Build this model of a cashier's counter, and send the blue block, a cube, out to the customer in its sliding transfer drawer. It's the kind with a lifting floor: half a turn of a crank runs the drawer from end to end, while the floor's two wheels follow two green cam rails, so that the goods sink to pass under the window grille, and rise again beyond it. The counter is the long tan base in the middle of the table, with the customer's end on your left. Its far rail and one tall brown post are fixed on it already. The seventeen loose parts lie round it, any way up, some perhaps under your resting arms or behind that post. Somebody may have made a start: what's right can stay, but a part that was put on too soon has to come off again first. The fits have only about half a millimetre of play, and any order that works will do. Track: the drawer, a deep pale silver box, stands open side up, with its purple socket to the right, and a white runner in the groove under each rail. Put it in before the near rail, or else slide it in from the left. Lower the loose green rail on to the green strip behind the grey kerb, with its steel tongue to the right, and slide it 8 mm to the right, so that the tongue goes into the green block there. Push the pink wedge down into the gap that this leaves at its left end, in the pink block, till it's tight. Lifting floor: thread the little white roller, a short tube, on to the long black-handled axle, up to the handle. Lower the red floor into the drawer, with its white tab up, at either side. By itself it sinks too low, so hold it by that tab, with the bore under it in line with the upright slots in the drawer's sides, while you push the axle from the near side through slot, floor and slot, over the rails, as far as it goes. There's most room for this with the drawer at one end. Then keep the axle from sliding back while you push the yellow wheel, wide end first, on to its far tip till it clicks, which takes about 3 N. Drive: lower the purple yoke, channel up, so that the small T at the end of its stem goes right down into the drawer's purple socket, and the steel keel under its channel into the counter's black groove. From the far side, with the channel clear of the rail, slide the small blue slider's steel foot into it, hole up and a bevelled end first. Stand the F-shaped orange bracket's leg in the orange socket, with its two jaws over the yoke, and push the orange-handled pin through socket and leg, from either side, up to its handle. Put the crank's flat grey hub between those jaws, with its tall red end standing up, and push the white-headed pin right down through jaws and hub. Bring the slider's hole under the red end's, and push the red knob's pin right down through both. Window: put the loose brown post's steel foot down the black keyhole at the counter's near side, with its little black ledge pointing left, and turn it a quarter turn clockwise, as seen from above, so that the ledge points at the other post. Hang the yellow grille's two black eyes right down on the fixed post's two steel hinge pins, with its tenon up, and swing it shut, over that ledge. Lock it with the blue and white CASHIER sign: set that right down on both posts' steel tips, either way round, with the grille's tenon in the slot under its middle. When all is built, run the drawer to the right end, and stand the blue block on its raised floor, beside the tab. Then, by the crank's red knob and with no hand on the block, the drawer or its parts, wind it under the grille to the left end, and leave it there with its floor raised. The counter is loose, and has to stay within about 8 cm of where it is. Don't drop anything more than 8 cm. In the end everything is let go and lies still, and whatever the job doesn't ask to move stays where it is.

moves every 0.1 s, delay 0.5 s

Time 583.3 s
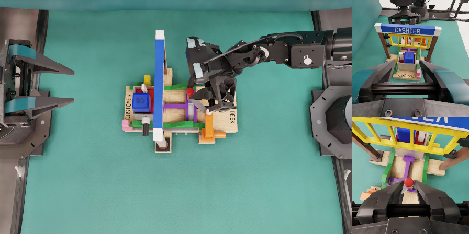C578 R508644296442580485481504598018 L456608288592538508509499400049

R500502493
R500502493
R500501494
R500501495
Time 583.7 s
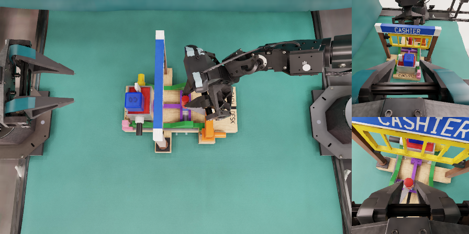C578 R506642292439577483479505598018 L456608288592538508509499400049

hold
hold
hold
R500502499
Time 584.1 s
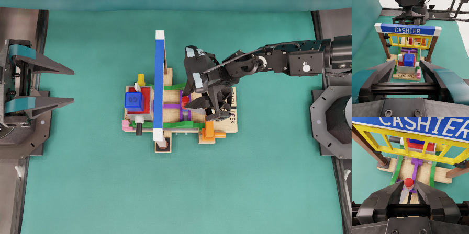C578 R505643291438577483479505598018 L456608288592538508509499400049

R500502498499500501490
R499502496
R499501494
R499500492500500501490
R499499492
R499499492499500502490
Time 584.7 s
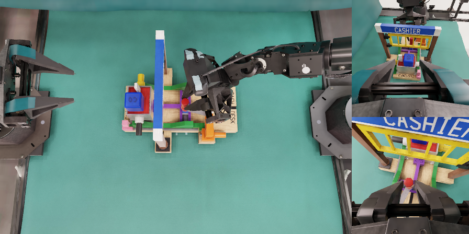C578 R505643290439577482478505597018 L456608288592538508509499400049

R497497490
R498497490
R499497492
R500498498
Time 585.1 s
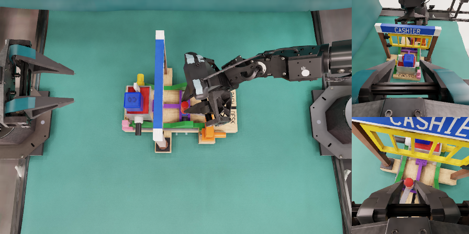C578 R505643288438576482478505597018 L456608288592538508509499400049

R499497502
R500498502
R500498502
R500498502
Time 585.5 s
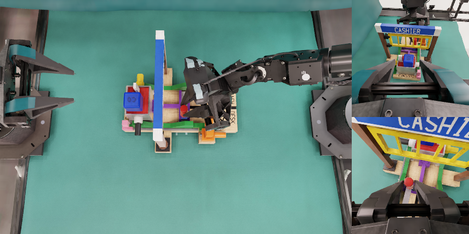C578 R505643285437575481477506597018 L456608288592538508509499400049

R499497502
R500498502
R499498502
R499498502
R499498502
R499498502
R500498501
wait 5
R501500502500500500523
R503502504499501500523
R503501504500501500518
R503502502
R503498499
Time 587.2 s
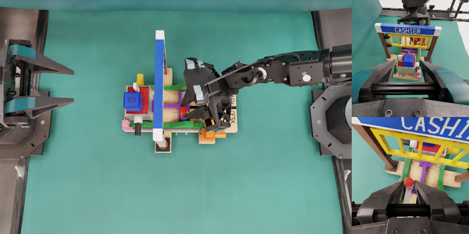C578 R505643285437575481477506597018 L456608288592538508509499400049

R504494499500499501500
R507491499
R510491500
R517493500
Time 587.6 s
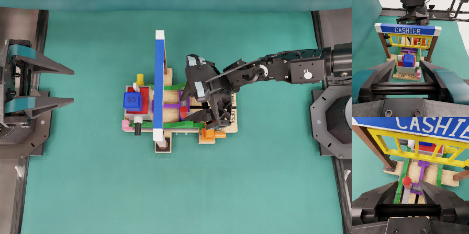C578 R505642286436575481479506598039 L456608288592538508509499400049

R522494500
R532485501500501498500
R540477502500502499500
R547469501502504503500
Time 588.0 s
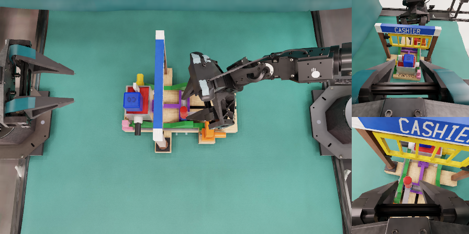C578 R506639286435573481478506597039 L456608288592538508509499400049

R550468499504506506500
R553469498504509510500
R555473497504509513500
R555478497503510517500
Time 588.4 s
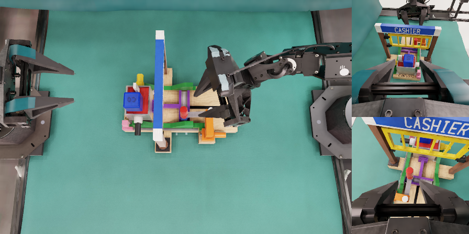C578 R514633287434573482479506598039 L456608288592538508509499400049

R556482499501510519500
R546485501500509519500
R537484504499508518500
R519493503500505510500
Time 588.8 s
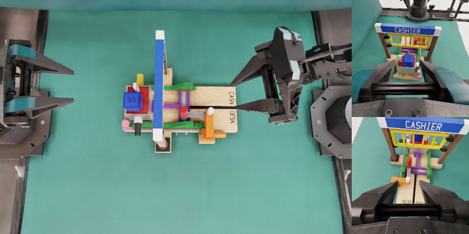C578 R533619288425566492490502600039 L456608288592538508509499400049

R506502502500502502500
R498507501
R497508500500499497500
R496509500500499497500
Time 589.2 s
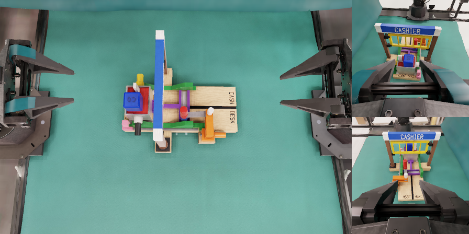C578 R553608288410543503504501600039 L456608288592538508509499400049

R496509500500500497500
R497508501500500497500
R498504499
R499503499
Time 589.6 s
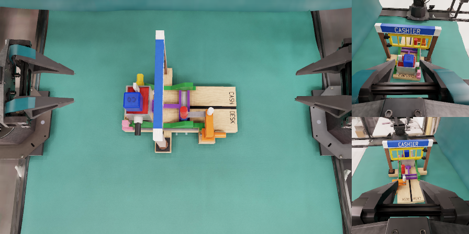C578 R557605289407535506507501600039 L456608288592538508509499400049

R499502500
hold
hold
hold
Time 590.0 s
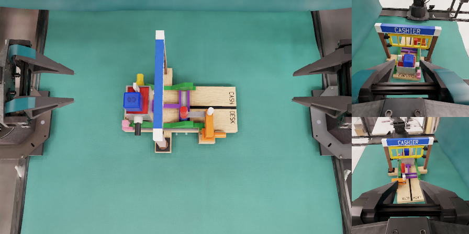C578 R556607289407537506507501600039 L456608288592538508509499400049

hold
hold
hold
hold
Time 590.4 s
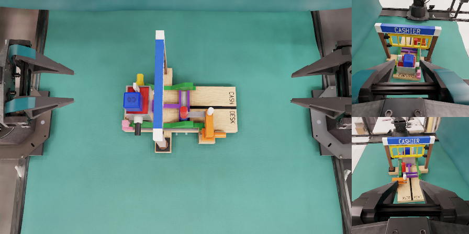C578 R556607289408538505506502600039 L456608288592538508509499400049

hold
hold
hold
hold
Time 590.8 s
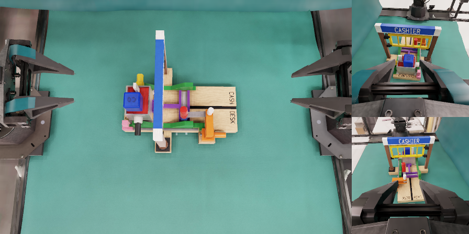C578 R556607289408538505506502600039 L456608288592538508509499400049

hold
hold
hold
hold
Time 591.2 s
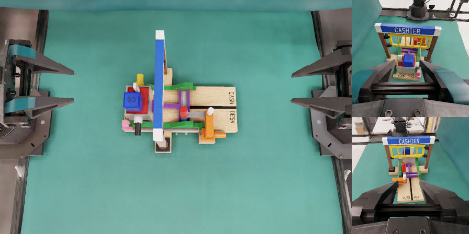C578 R556607289408538505506501600039 L456608288592538508509499400049

done
